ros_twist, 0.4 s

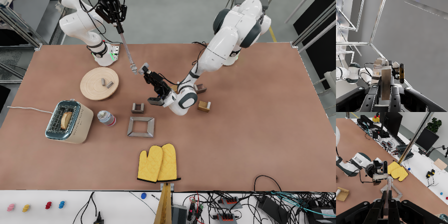R 313 -177 536, 69 30 -66, 63 -70 34, 8. L 410 -94 405, -34 -58 74, 38 63 67, 18. Camera 828 28 931, -35 -1 -94, 0 100 -1

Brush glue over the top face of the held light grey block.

right_twist: {linear: {x: 0.001, y: 0.000, z: 0.001}, angular: {x: 0.00, y: -0.01, z: 0.01}}
right_gripper: {position: 0.000}
left_twist: {linear: {x: -0.001, y: -0.001, z: 0.001}, angular: {x: 0.00, y: 0.00, z: 0.00}}
left_gripper: {position: 0.000}
